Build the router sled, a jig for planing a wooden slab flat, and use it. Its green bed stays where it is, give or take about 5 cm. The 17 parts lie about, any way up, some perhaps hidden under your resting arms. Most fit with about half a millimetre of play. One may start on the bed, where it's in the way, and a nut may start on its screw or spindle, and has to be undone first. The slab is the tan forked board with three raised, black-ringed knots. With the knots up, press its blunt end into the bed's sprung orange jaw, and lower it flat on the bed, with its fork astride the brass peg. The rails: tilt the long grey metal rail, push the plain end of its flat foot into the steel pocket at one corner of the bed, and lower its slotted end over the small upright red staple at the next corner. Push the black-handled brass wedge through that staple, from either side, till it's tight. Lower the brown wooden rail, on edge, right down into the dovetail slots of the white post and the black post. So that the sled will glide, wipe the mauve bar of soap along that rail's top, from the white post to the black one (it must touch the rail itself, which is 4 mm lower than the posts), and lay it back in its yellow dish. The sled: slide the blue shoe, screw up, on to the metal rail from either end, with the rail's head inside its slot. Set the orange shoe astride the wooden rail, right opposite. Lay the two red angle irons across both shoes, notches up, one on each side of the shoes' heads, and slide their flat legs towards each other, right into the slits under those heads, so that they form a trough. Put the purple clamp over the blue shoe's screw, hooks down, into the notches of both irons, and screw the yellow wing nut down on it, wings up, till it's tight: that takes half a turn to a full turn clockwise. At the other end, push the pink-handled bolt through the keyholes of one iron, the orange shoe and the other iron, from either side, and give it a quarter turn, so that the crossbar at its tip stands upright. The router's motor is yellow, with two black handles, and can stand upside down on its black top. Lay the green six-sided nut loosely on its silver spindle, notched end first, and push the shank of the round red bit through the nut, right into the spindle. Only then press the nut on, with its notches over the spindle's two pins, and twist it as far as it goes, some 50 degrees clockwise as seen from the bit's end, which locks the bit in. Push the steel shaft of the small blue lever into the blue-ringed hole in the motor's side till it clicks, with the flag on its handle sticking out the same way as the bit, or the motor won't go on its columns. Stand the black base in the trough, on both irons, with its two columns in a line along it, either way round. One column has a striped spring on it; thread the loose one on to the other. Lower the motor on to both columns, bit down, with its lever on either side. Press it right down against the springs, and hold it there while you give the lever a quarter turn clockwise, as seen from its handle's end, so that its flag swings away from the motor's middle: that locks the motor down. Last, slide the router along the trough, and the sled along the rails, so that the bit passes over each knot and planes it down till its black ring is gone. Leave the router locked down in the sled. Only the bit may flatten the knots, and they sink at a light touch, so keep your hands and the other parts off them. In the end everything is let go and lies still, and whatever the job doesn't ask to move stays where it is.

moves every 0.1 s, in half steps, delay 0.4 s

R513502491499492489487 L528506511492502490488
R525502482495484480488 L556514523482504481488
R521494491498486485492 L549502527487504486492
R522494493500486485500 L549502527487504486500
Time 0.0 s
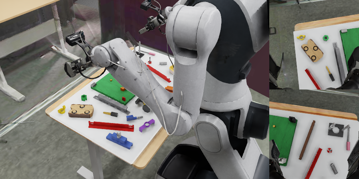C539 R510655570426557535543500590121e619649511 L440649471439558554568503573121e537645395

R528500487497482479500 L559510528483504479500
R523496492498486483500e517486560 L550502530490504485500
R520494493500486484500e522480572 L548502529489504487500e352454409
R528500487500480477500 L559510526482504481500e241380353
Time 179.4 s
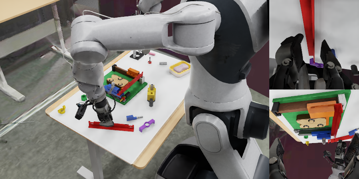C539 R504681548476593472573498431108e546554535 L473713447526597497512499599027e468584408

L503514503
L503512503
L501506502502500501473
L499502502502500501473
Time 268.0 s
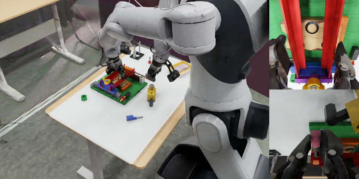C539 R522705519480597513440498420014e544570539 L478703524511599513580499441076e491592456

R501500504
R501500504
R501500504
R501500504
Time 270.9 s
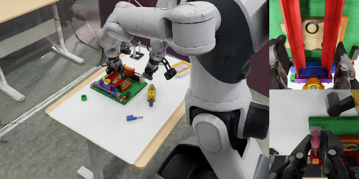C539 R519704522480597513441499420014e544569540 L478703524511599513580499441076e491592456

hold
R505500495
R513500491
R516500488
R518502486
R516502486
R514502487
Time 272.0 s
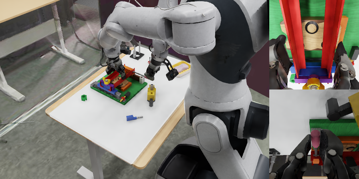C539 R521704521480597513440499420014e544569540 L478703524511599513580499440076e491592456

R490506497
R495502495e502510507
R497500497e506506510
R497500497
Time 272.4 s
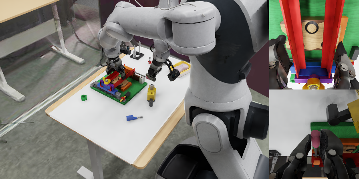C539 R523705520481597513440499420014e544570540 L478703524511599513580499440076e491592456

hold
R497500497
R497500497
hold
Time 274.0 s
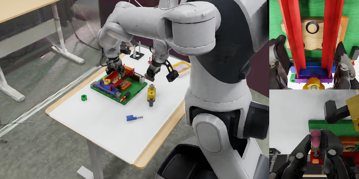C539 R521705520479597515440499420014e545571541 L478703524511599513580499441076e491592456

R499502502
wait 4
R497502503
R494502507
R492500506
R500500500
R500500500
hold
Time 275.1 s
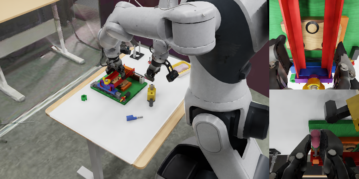C539 R521705520479597514440499420014e545571541 L478703524511599513580499441076e491592456

hold
hold
R505500497
R510500492
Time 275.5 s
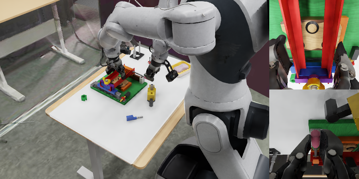C539 R520705521479597515440499420014e545571541 L478703524511599513580499441076e491592456

R513500489
R509500490
R501500496499498498490
R496502501497498497490
R495500505
R497500505
hold
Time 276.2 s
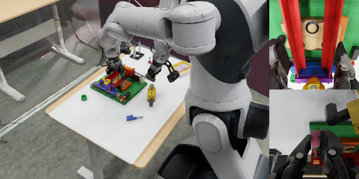C539 R522705520479597515440499420014e545571541 L478703524511599513580499441076e491592456

hold
hold
hold
R499498502
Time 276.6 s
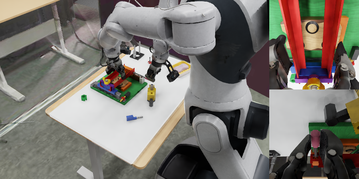C539 R522705520480597513440499420014e545571541 L478703524511599513580499441076e491592456

R497498503
R497498503
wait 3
R497500503
R494500507
R492500508
R489498510
R500500500500500500490
R500500500
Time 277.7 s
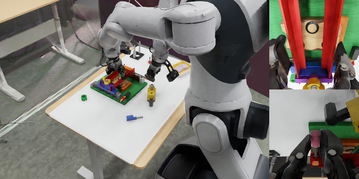C539 R521705520480597513440499420014e545571541 L478703524511599513580499441076e491592456

hold
hold
hold
R505500497
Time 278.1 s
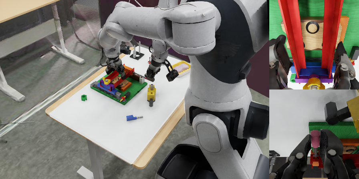C539 R521705520481597513440499420014e545571541 L477703524511599513581499441076e491592456

R508500494
R508500492
R505500495
R500498500502500501490
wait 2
R501500496
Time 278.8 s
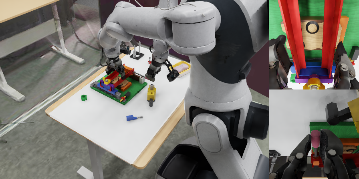C539 R522705520480597513440499420014e545571541 L477703524511599513580499441076e491592456

R503500497
R501500496
R501500496
hold
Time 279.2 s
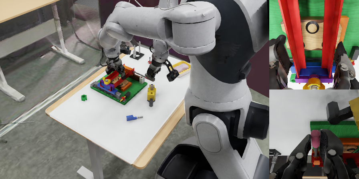C539 R522705521480597514440499420014e545571541 L477703524511599513580499441076e491592456

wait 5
R499500502
R495500503
R492500506
R490498508
R489498510
R487498511
R500500500500500500490
hold
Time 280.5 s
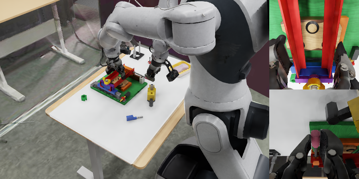C539 R521705520481597514440499420014e545571541 L477703524511599513580499441076e491592456

hold
hold
hold
R503500497
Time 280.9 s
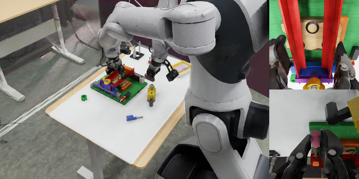C539 R521705520481597513440499420014e545571541 L477703524511599513580499441076e491592456

R508500494
R508500494
R503500497
R496496501501500504490
R496496501
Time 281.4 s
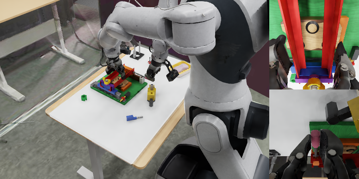C539 R522705520481597514440500420014e545571541 L477703524511599513580499441076e491592456

hold
hold
hold
R497500503
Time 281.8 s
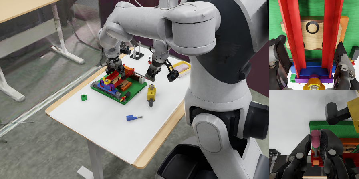C539 R522705520480597514440499420014e545571541 L477703524511599513580499441076e491592456

R495500505
R492500506
R490500508
R492502508
R491502510
R491500510
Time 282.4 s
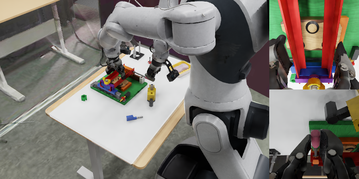C539 R521705520479597514440499420014e545571541 L477703524511599513580499441076e491592456

R491500510
R491500510
R489500512
R500500500500500500490
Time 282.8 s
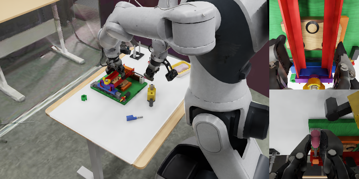C539 R520705521479597514440499420014e545570541 L477703524511599513580499441076e491592456

hold
hold
hold
hold
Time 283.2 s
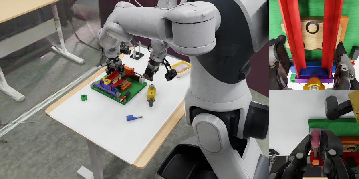C539 R519705521480597513440499420014e545570541 L477703524511599513580499441076e491592456

R497500503
R494502507
R492502508
R500500500
R500500500500500500490
hold
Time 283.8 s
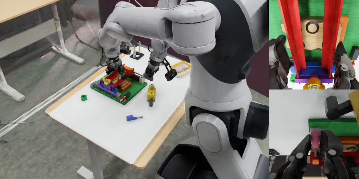C539 R519705521480597513440498420014e545570541 L477703524511599513580499441076e491592456

hold
hold
hold
R497500503
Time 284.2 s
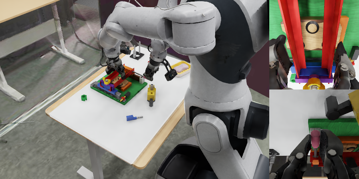C539 R519705521480597513440498420014e545571541 L477703524511599513580499441076e491592456

R496498507501496498490
R493498511
R490496514502496501490
R486498515
R483498516
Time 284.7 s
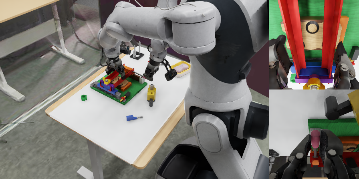C539 R519705521481597512440498420014e545570541 L477703524511599513580499441076e491592456

R481498516
R484498514
R481498516
R484498514
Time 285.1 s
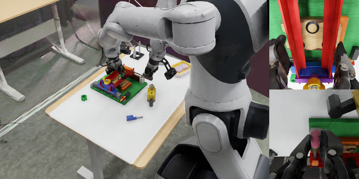C539 R519705523482598512442499418014e545570541 L477703524511599513580499441076e491592456

R484498514
R481498516
R481498516
R481498516
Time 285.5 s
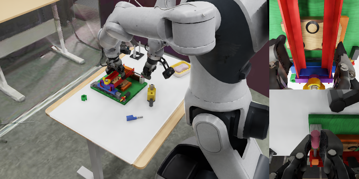C539 R516705524482598512442499418014e545570541 L477703524511599513580499441076e491592456

R481498516
R500500500500500500490
R500500500
hold
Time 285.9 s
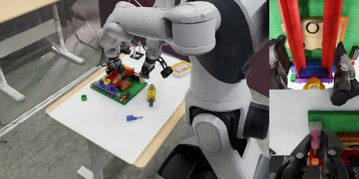C539 R514705525482598511442499418014e545570541 L477703524511599513580499441076e491592456

hold
hold
R495498505499500498490
R492496506
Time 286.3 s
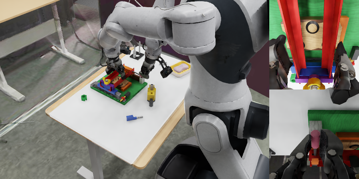C539 R514705526482598511442499418014e545570541 L477703524511599513580499441076e491592456

R489496512
R489498512
R487498511
R489500510
R489500510
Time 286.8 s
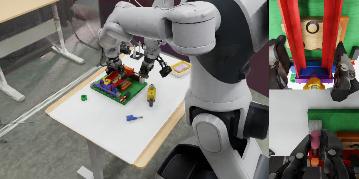C539 R513705526483598510442499418014e545569541 L477703524511599513580499441076e491592456

R490500508
R490500508
R492502508
R492502508
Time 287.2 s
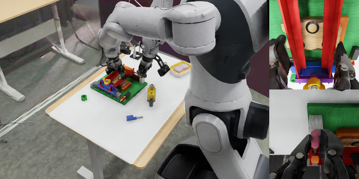C539 R511705528483598510442499418014e545569541 L477703524511599513580499441076e491592456

R492502508
R492502508
R492502506
R492502506
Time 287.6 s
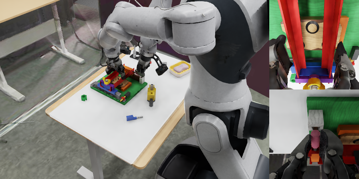C539 R508704530483598511442499419014e545569541 L477703524511599513580499441076e491592456

R492502506
R492500508
R489500510
R487500509
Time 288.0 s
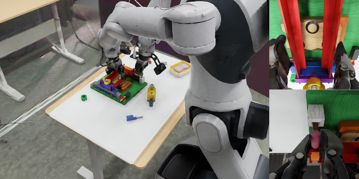C539 R506704531483598511442499419014e545570541 L477703524511599513580499441076e491592456

R487500509
R495502505
R495500505
R495500505
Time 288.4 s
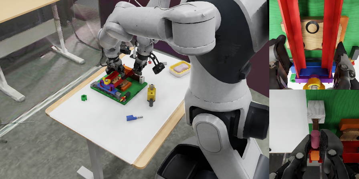C539 R504704532483598510442499419014e545570541 L477703524511599513580499441076e491592456

R495500505
R500500500500500500490
hold
hold
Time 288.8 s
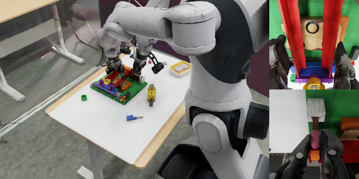C539 R504705533484598510442499419014e545570542 L477703524511599513580499441076e491592456

hold
R500500500487500509490
R500500500475500518490
R500498500469500523490
R502498501467500522490
R502500501468502520490
R501500502468502520490
R501500502470502521490
R501500502470502521490
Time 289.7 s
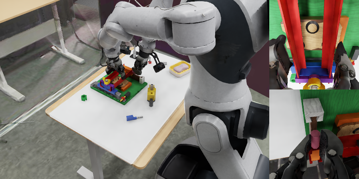C539 R504705532472596493444478420014e550571549 L477703524511599513580499441076e491592456

R501500502468502520490e548544544
R499500502468502520490e549550540
R499500502467502522490
R499502502469502523490
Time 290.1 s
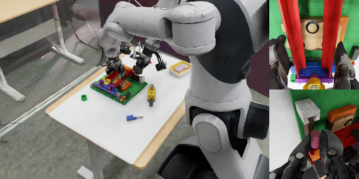C539 R504704532458586472450452428014e558575558 L477703524511599513580499441076e491592456

R499502502482502512490
R499502502495502503490
hold
hold
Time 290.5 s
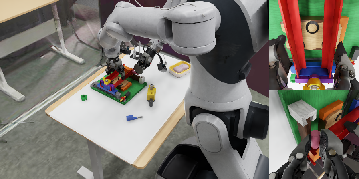C539 R504704532446570454459430441014e566584565 L477703524511599513580499441076e491592456

R499500502500500500526
R499500502500500500526
R500500500500500500522
R501500496498500499506
hold
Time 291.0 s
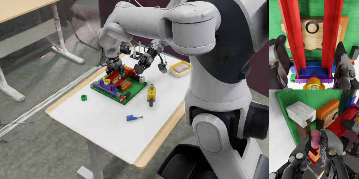C539 R504704532443566451461426445016e568588566 L478703524511599513580499441076e491592456

hold
R503500497
R503500497
R502502499513500491500
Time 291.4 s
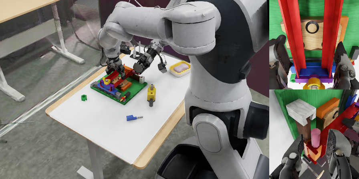C539 R503704533443566451461426445039e568587566 L478703524511599513580499441076e491592456

R502502499525500482500
R497494495530498479500
R495494495530498479500
R497494495532498480500
R497496495532496480500
R496494493530496479500
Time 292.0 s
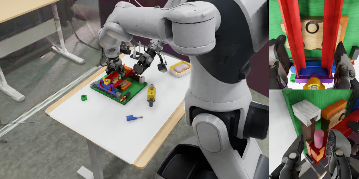C539 R504705533449576460454436438039e565583564 L478703524511599513580499441076e491592456

R494494492530498481500e465478462
R494494492530496481500e465484460
R496498493530498479500
R494496492530498479500
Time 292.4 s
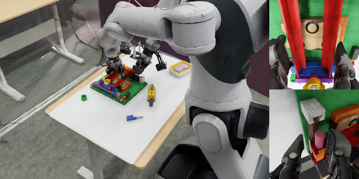C539 R505705534462590479445460426039e558575558 L478703524511599513580499441076e491592456

R492496492530496481500
R491496494517496490460
R494498492505496497460
R500502500502500499473
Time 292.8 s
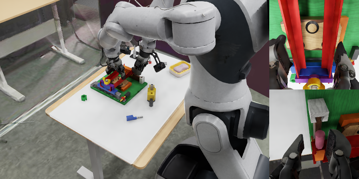C539 R505705534477597500441486420039e551572550 L478703524511599513580499441076e491592456

R502502501502500501486
R502500501500500500486
R502500501500500500486
R500500500488500507490
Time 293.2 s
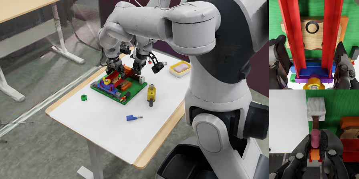C539 R504704533484598509442498419014e546571544 L478703524511599513580499441076e491592456

R500500500475500516490
R501500502470500521490
R501500502469500523490
R501500502469502523490e549520558
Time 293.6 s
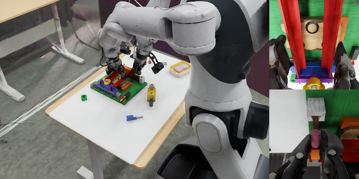C539 R504704533482598508442496419014e547571545 L478703524511599513580499441076e491592456

R501500502468502520490
R502500501468502520490
R501500502470502521490
R501500502470502521490
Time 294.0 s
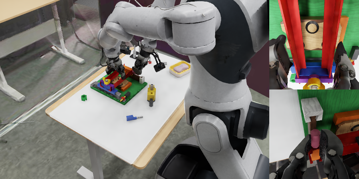C539 R504704533468594488445471422014e554573554 L478703524511599513580499441076e491592456

R501500502470500521490
R501502502470500521490
R499502502467502522490
R499502502482502514490
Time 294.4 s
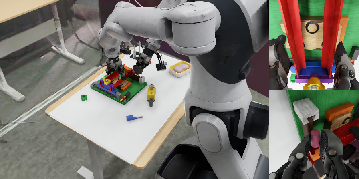C539 R503704532455583468451447431014e563579563 L478703524511599513580499441076e491592456

hold
hold
hold
R499500502500500500526 L498500499499500502514
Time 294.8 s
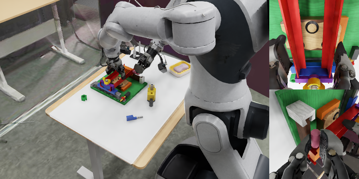C539 R504704532444567452460427445014e570587567 L478703524511599513580499441076e491592456

R499500502500500500526 L498500499499500502511
R500500500500500500522 L498498499500500500508
R500500500500500500506 L493496502
L493496504
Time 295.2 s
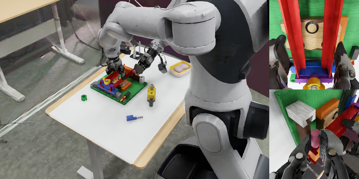C539 R503704532443566451461426446016e570589567 L478703524511599513580499441077e491592456

L493496504
L493496504
L493496504
R513488507 L491478502
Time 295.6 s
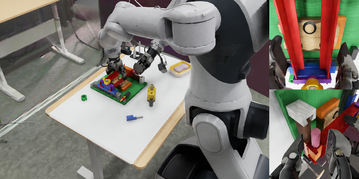C539 R503704532443566452461426445039e571589567 L478704523512599512580498440086e491592456

R525474517 L490462499
R528466526 L485448500
R528464528 L485448502
R518478517 L488464505
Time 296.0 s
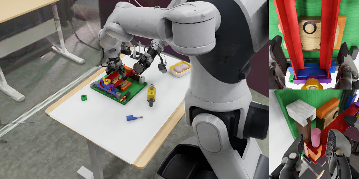C539 R504704532443566451461426446039e571588568 L479704523512599512580498440086e490592456

R508492508 L490482506
L493492504
L490494506
L490494506
